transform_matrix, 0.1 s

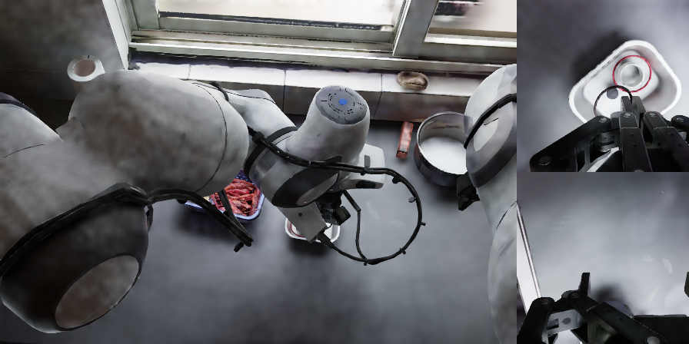R 385 -355 200, 1 14 -99, 9 99 14, 88. L 436 -103 44, 0 1 -100, 72 69 0, 6. Camera 3 -32 966, 48 4 -87, 8 -100 0
right matrix: -0.996 0.088 0.007 0.385 0.088 0.986 0.141 -0.355 0.006 0.141 -0.990 0.200; gripper: 0.088
left matrix: -0.690 0.724 -0.001 0.436 0.724 0.690 0.005 -0.103 0.005 0.003 -1.000 0.044; gripper: 0.006

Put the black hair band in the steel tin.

right matrix: -0.996 0.088 0.007 0.385 0.088 0.986 0.141 -0.355 0.005 0.141 -0.990 0.200
left matrix: -0.690 0.724 -0.001 0.435 0.724 0.690 0.006 -0.102 0.005 0.004 -1.000 0.032; gripper: 0.000
